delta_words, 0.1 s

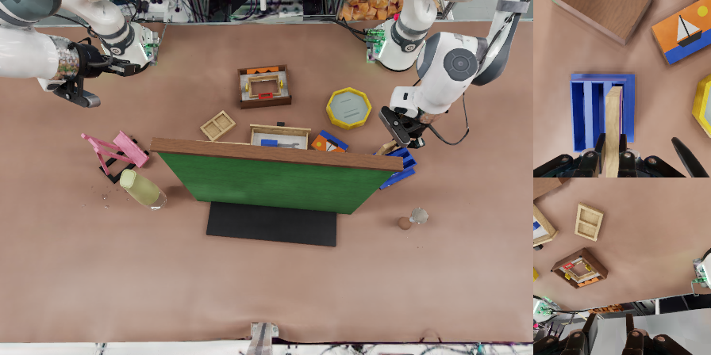R -371 684 560, 39 76 52, -88 15 45, 31. L 395 892 439, 1 100 -1, -43 2 90, 14. Camera 1042, -1 94 34, 100 2 0

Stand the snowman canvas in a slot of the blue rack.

R right 0 open 1 L down 8 away 1 tipaway 0 close 14
